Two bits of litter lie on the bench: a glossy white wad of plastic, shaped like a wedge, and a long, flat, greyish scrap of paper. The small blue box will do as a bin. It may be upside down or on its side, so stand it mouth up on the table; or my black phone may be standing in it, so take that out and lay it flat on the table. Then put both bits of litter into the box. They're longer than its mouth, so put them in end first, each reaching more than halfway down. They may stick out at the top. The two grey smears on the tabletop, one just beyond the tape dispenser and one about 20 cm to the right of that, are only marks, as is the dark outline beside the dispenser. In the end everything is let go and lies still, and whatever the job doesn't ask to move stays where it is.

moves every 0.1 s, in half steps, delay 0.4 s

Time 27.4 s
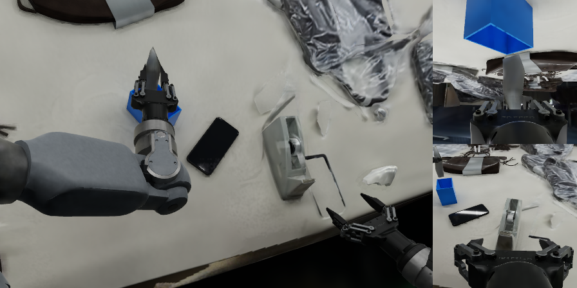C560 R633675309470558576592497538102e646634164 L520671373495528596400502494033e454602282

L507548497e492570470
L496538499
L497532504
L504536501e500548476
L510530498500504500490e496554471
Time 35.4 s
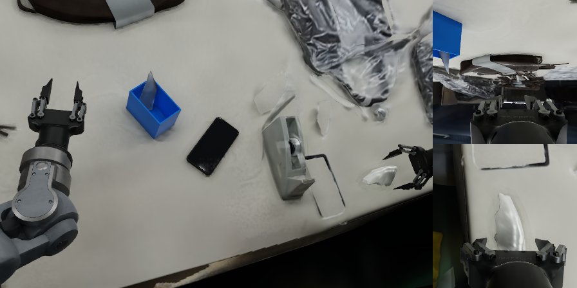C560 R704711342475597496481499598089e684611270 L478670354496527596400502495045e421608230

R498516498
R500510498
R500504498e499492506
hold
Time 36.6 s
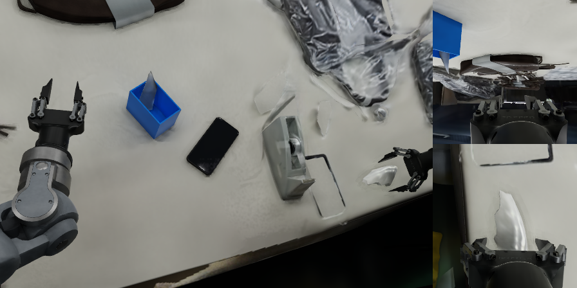C560 R703715342475597496481499598089e683611272 L478670354496527596400502495045e421608230

R498500500500500500460
R498500500500500500468
R500500500500500500468
R500500500500500500468
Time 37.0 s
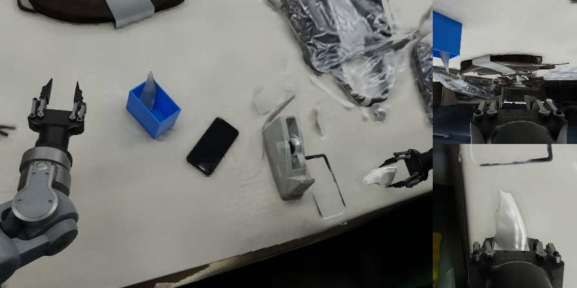C560 R704715342475597496482499598049e683611272 L478670354496527596400502495045e421608230

R490454502504496501490
R477410505508492499490
R452392511517482497490
R425402517525474496490
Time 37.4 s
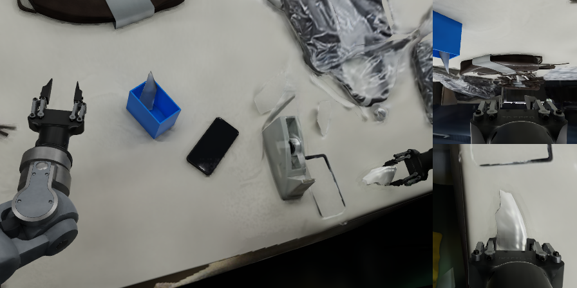C560 R703714341475597497482499598049e686608268 L478670354496527596400502495045e421608230

R404414516527468496490
R403418509527468494490
R399424513527468494490
R395428514527470496490
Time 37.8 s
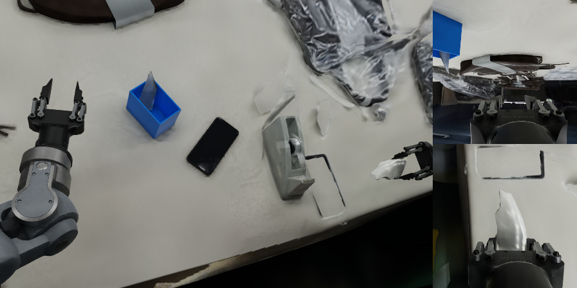C560 R696697344477597505473489596049e692601259 L478670354496527596400502495045e421608230

R405444512523474497490
R422454510521478497490
R432462510519482497490
R452472507512488498490
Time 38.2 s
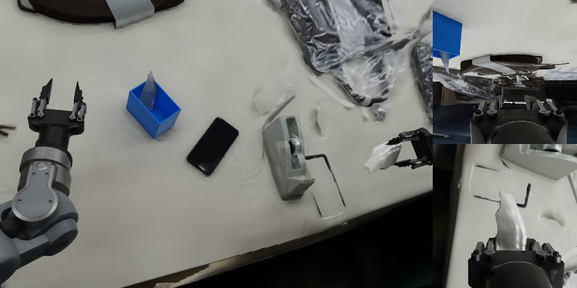C560 R677683347479596519453473584049e697593247 L478670354496527596400502495045e421608230

R450474506510488498490
R444470512515484496490
R427464513519480497490
R450474506512488498490
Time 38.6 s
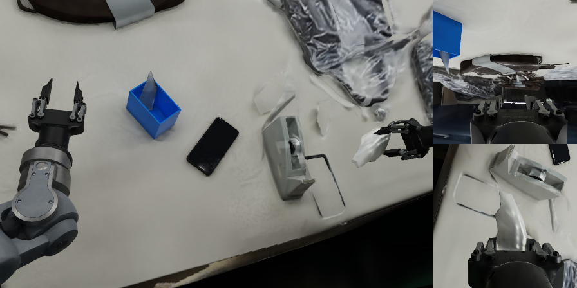C560 R664675348477594527443465574049e698590243 L478670354496527596400502495045e421608230

R450476506512488498490
R442474511517486497490
R425470511519482497490
R446478506510486498490
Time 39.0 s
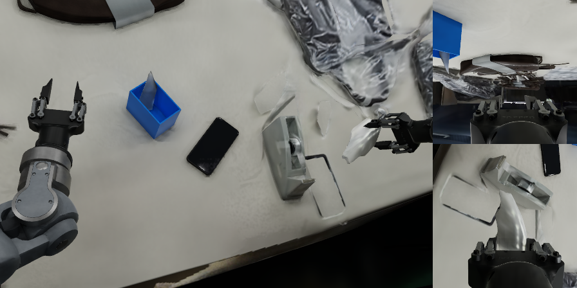C560 R653671350476591534435459564049e698589242 L478670354496527596400502495045e421608230

R446480508510486498490
R437478513517484497490
R421474512518482499490
R443482505512488500490
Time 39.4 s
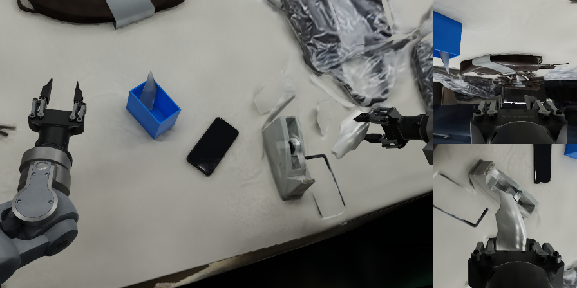C560 R642666352475588540429455554049e698589243 L478670354496527596400502495045e421608230

R444482508512488498490
R436480510515484496490e493526517
R418476509516480498490e492532523
R444486506510486500490
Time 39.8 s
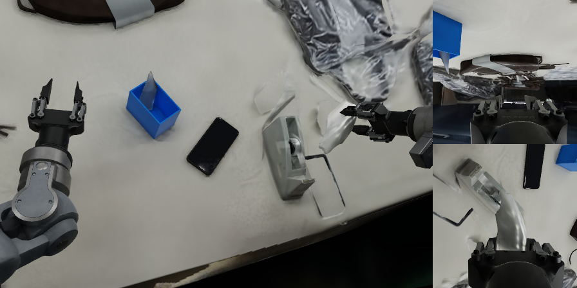C560 R631663354472584546423452542049e698591245 L478670354496527596400502495045e421608230

R444488506512488500490
R436486510517484497490
R418484506516480498490
R443490503510488500490
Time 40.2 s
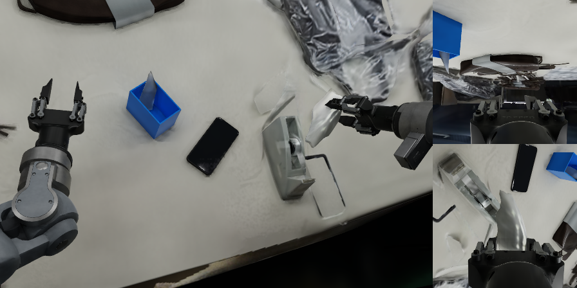C560 R619659356469580551418450529049e696595248 L478670354496527596400502495045e421608230

R444490506510488498490
R436488510515484496490
R420488508516482498490
R445492504512488500490
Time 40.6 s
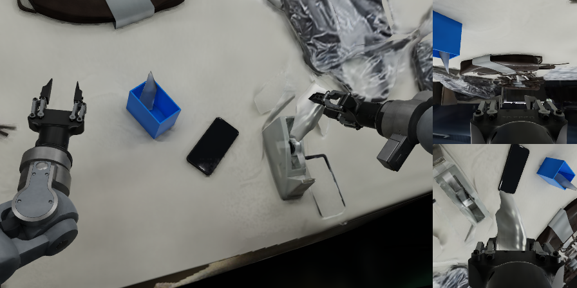C560 R607657358465575556415449516049e694599253 L478670354496527596400502495045e421608230

R443494503512488500490e482536524
R434494508515484496490e475544529
R416494505514480498490
R444494506510488500490
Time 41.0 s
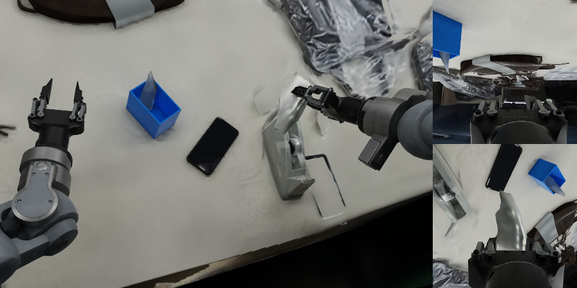C560 R595655361461570560413450501049e691605259 L478670354496527596400502495045e421608230

R446498506510488498490
R436498510515484496490
R420500508516482498490
R448500506510488500490
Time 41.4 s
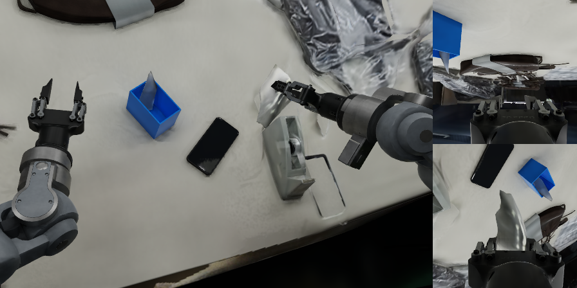C560 R583654362456565562413453488049e687612265 L478670354496527596400502495045e421608230

R448504506510488500490
R439504513515486496490
R422508508515482496490e457544530
R446504506510488498490e469532519
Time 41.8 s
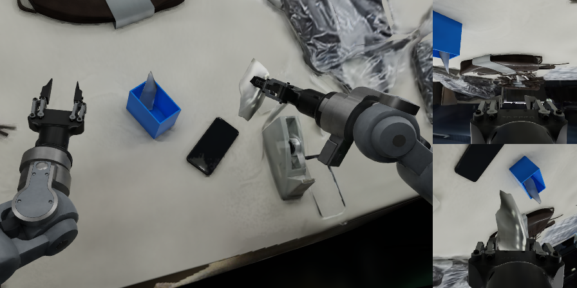C560 R571654363451560563414455476049e682616269 L478670354496527596400502495045e421608230

R450510506510490500490
R440512511514486498490
R424520508514482498490
R450514508510488498490
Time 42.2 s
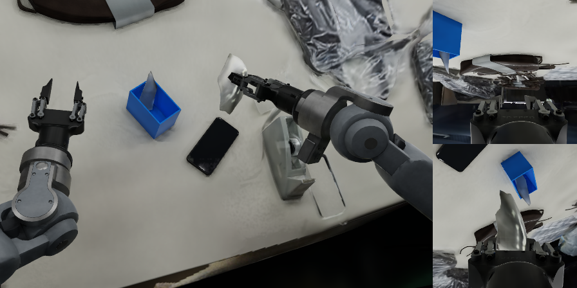C560 R559654365446555563416460463049e676622274 L478670354496527596400502495045e421608230

R454520509510490498490
R444522512515486496490
R434532508515484496490
R456522509510490498490e472522512
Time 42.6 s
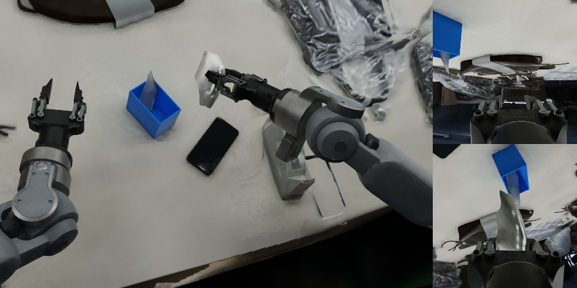C560 R546657367440549563420467450049e669627279 L478670354496527596400502495045e421608230

R465522507508492499490e477520507
R467520507508490499490
R471524506508492499490
R479518507506494499490
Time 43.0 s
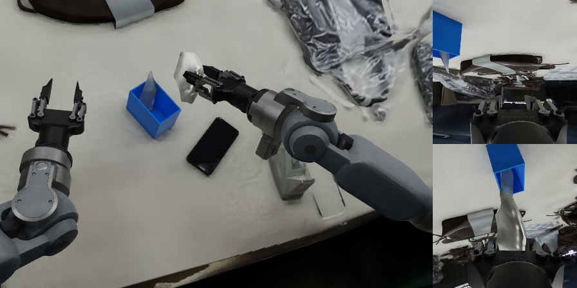C560 R536661369435544562425474440049e664630282 L478670354496527596400502495045e421608230

R479514505504496499490
R483510505504496499490
R485506504
R489506504504498499490
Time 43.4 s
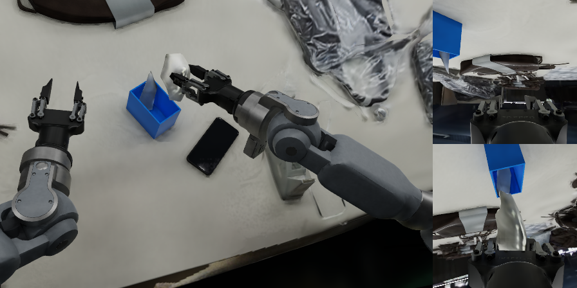C560 R530665369432542560428477434049e661632283 L478670354496527596400502495045e421608230

R487504504
R488506502504496501490
R489504504
R495504505
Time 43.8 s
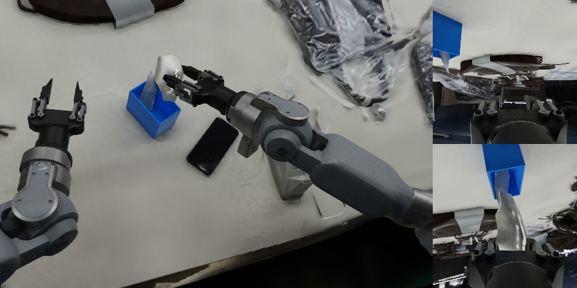C560 R528667370431541560429479432049e659632284 L478670354496527596400502495045e421608230

R495498503
R498496502
hold
hold
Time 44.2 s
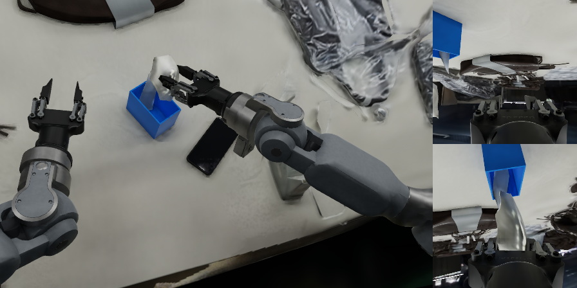C560 R526668370430540559431480431049e658633284 L478670354496527596400502495045e421608230

R497504491502500498490
R495512481
R495540481
R498562488
R505574495
R505552497
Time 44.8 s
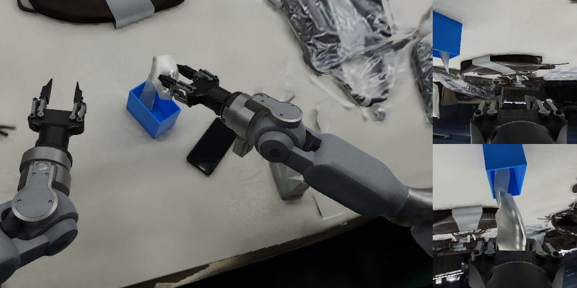C560 R525669369430539560430482431049e658634284 L478670354496527596400502495045e421608230

R502540498
R500534498
R501538496
R502532498
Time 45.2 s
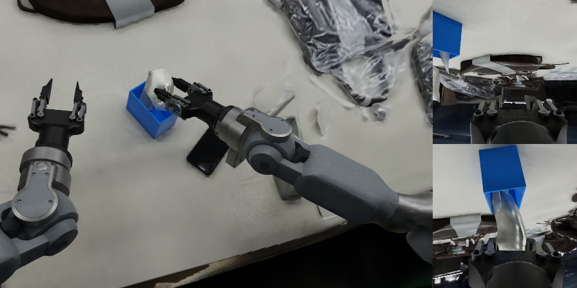C560 R526680368430540559430481431049e657636282 L478670354496527596400502495045e421608230

R502526498
R502522498
R500518498
R500516498
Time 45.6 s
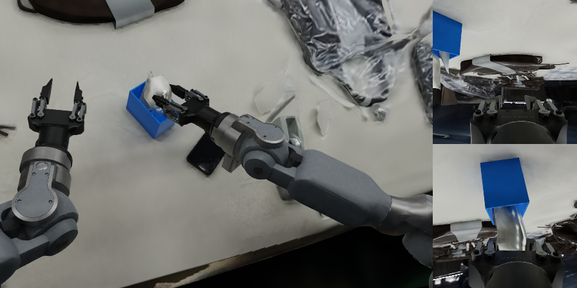C560 R526686368430540559430481431049e656638281 L478670354496527596400502495045e421608230

R500516498
R500516498
R500512498
R500508498
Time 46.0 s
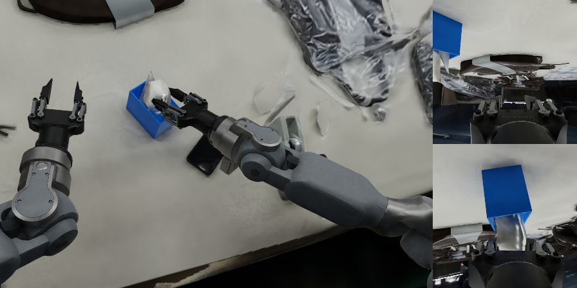C560 R526688368430540560430481431049e655639281 L478670354496527596400502495045e421608230

R500504498
hold
hold
R500502500500500500514
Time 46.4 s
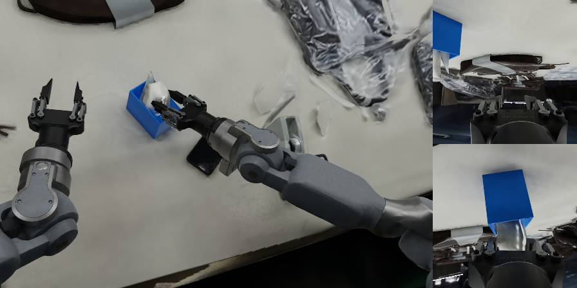C560 R526690368430540559430481431049e655639281 L478670354496527596400502495045e421608230

R500500500500500500514
R500500500500500500512
hold
hold
hold
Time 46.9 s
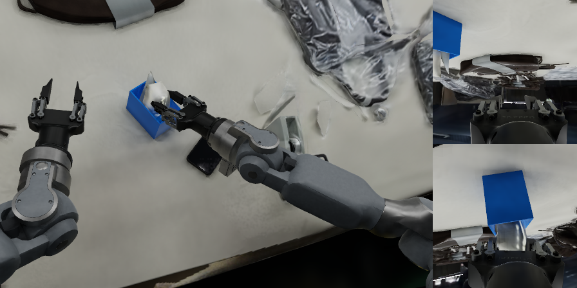C560 R526691367430540559430481431060e655640281 L478670354496527596400502495045e421608230

hold
R519488481
R540476464
R542474464
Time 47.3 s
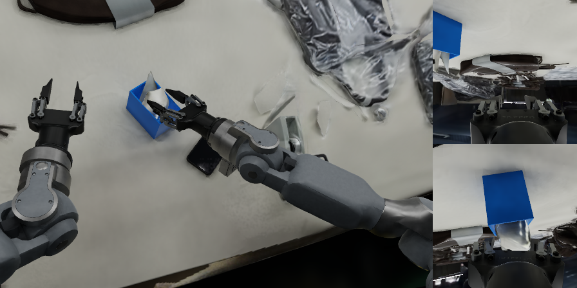C560 R526691367430540559430481431062e657639280 L478670354496527596400502495045e421608230

R542458464
R547442459
R546426463
R540418466
R521444481
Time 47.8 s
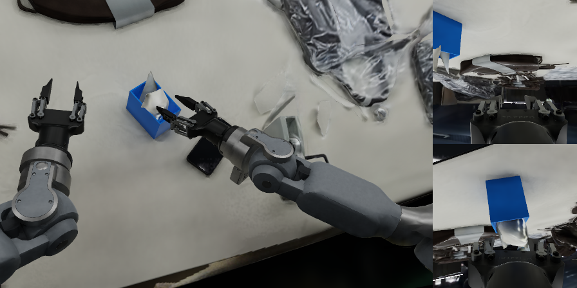C560 R533686360430540559430481431062e664635276 L478670354496527596400502495046e421608230

R507474495
hold
hold
hold
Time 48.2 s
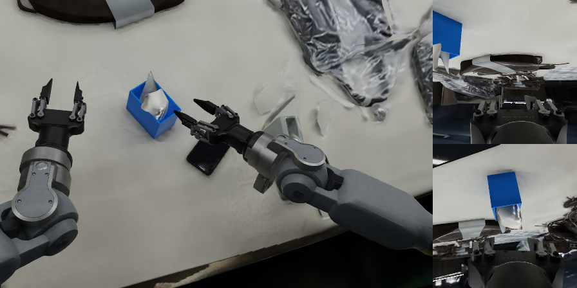C560 R541673354430540559430481431062e672630272 L478670354496527596400502495046e421608230

hold
hold
hold
hold
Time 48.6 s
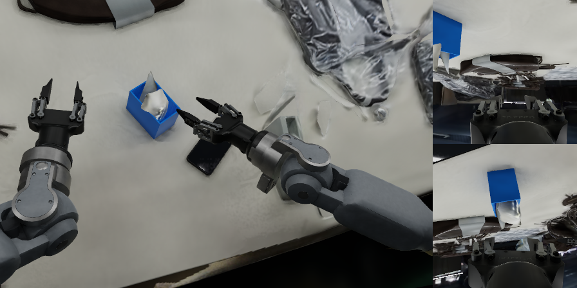C560 R541673354430540559431481431062e673629272 L478670354496527596400502495046e421608230

hold
hold
hold
hold
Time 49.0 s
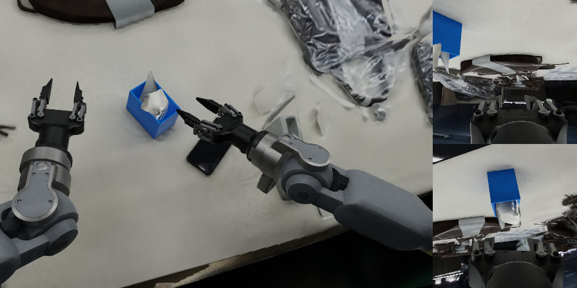C560 R541673354430540559430481431062e673629272 L478670354496527596400502495046e421608230

hold
hold
hold
hold
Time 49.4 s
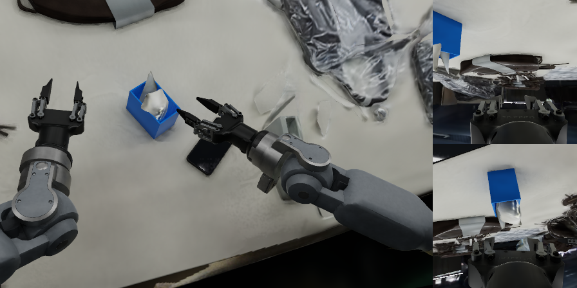C560 R541673354430540559430481431062e673629272 L478670354496527596400502495046e421608230

done
